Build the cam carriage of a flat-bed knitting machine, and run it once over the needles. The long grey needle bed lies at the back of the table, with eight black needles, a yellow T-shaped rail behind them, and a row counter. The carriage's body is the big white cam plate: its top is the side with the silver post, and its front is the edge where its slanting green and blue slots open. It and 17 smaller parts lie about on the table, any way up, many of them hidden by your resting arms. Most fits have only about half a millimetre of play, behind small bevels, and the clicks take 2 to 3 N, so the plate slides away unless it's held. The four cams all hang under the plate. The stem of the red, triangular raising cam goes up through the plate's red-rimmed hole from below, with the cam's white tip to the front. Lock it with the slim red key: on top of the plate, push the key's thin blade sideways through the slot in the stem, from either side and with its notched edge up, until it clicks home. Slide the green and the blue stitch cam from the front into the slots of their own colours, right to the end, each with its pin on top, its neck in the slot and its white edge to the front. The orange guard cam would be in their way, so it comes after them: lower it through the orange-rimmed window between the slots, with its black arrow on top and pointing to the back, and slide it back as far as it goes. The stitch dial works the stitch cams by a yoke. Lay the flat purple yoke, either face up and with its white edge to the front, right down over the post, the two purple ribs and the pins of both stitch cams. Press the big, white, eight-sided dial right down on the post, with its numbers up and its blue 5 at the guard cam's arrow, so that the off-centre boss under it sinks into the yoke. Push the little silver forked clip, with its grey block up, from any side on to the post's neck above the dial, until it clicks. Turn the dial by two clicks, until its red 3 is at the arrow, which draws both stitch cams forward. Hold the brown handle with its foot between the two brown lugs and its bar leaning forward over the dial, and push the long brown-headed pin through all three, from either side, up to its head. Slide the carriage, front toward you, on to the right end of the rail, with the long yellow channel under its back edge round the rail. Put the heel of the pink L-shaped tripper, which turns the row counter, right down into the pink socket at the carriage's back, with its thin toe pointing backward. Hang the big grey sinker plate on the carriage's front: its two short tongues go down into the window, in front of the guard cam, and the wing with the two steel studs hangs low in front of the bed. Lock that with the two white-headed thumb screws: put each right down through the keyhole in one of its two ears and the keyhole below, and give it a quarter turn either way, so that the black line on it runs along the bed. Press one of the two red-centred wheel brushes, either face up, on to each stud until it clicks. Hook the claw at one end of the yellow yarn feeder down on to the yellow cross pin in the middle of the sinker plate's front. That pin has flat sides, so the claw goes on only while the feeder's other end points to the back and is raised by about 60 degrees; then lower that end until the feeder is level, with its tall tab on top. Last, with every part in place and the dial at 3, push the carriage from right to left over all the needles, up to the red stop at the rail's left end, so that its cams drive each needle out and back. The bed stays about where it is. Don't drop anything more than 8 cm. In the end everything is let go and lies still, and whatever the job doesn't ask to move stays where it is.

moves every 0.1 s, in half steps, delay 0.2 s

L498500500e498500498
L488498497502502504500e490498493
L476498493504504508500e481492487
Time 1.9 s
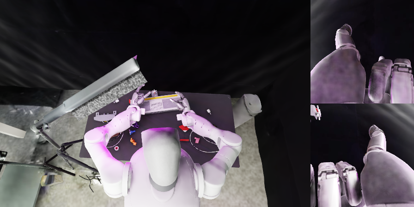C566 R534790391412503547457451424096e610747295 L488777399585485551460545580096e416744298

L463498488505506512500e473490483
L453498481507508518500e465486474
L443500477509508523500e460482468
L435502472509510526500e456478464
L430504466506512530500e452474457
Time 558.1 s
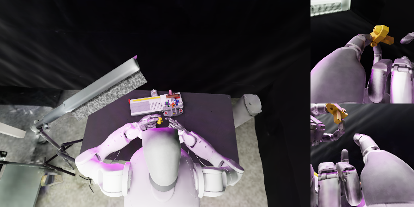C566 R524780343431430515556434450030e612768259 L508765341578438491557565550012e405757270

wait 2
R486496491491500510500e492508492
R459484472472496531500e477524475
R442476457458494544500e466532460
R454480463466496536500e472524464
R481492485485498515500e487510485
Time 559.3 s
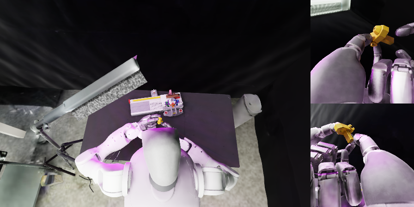C566 R515775336450419532574441467030e607773253 L508765341578438491557565550012e405757270

R490482505499502510500
R488478507500502508500
R490480507
R496490506500500500469
R500496502500500500469
R500500500500500500493
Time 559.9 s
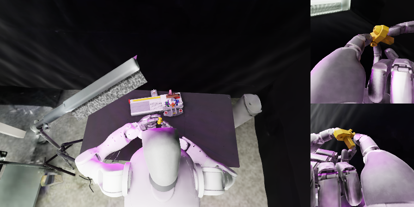C566 R513771337454417533576444467020e605774253 L508765341578438491557565550012e405757270

R500500500500500500493
R500500500500500500493
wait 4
L500500500500500500524
L500500500500500500524
L500500500500500500517
hold
hold
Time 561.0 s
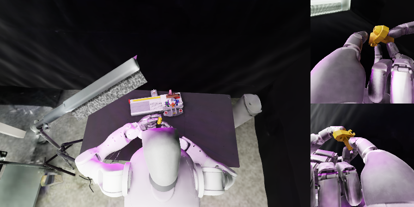C566 R513771337454417533576444467009e605774253 L508765341578438491557565550030e405757270

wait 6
L492504506e498498500
L475512515e496496500
L469512516e496494500
L484506507e496496500
hold
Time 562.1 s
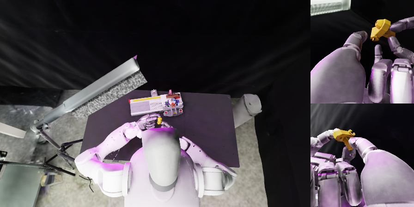C566 R513771337454417533576444467009e605774253 L505766343578438491557565550031e405757270

hold
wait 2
R510500501e506496498
R540498506498502500493e524482493
R578494510498504500493e549464489
R608486510496506500493e567444484
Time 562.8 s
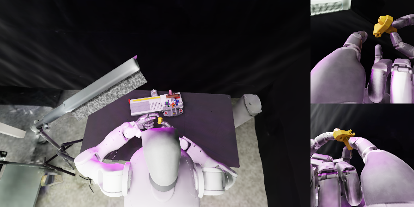C566 R515771338454418533576444467009e607772253 L503767343578438491557565550031e405757270

R624472509496506500493e577426482
R626456507e579410484
R618440502e573398488
R604428498502500498493e564390493
R582422496504498498493e552388501
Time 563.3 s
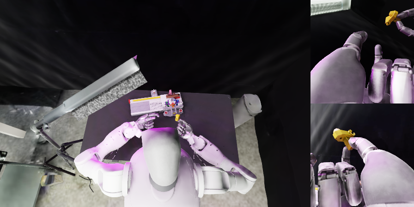C566 R545763340456418537575444465009e624755249 L503767343578438491557565550031e405757270

R558424495504494498493e540394506
R536434494502492498493e526410507
R520448495502494498493e516430507
R508470496e508458506
R502488498e502484502
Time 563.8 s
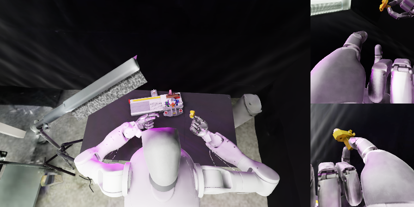C566 R562744339455417533576445466009e635730249 L503767343578438491557565550031e405757270

hold
hold
hold
hold
R500502500e500502500
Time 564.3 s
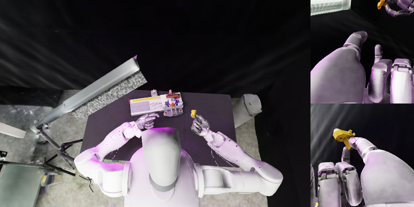C566 R563741339454417533576444467009e636725250 L503767343578438491557565550031e405757270

R496504498500498498493e500502500
R492506496502496494493e500504500
R486510495504496492493e498508500
R482516493505496490493e498512502
R480518493505496488493e498512502
R476522491507494484493e498514502
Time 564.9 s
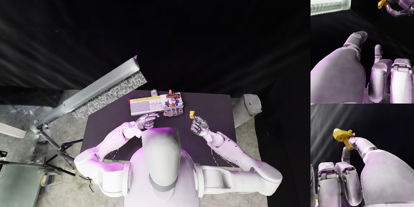C566 R560743338450419530575442468009e636726250 L503767343578438491557565550031e405757270

R470524490509492482493e496518504
R467528488509492480493e496520506
R463532488511492479493e496520508
R461536488513492477493e493522510
R459536488513490477493e493522512
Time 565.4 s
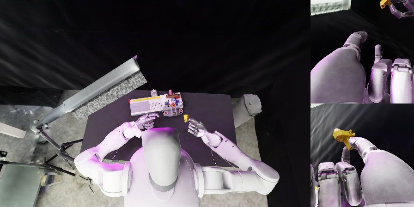C566 R553750335435427520566432468009e635730251 L503767343578438491557565550031e405757270

R457540486515488475493e493522516
R453544485518488471493e491524518
R453548487520488469493e491524520
R451550487524488469493e491522526
R451550487526488469493e488522529
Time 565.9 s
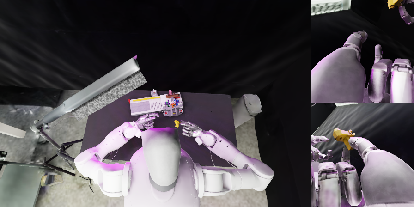C566 R541761331417444503551423463009e633736255 L503767343578438491557565550031e405757270

R452552489528486467493e488520531
R452554491532486466493e486518535
R454552494536484466493e486516539
R456552498538484466493e484512541
R460552502540484464493e484508543
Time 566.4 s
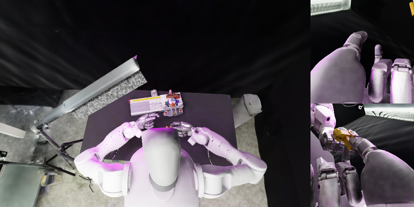C566 R527775327405475480532422447009e630741263 L503767343578438491557565550031e405757270

R464550504544482464493e484504545
R468548506548482467493e481500547
R471544510550482467493e481494549
R475542517552480467493e481490551
R479538521554478469493e479486551
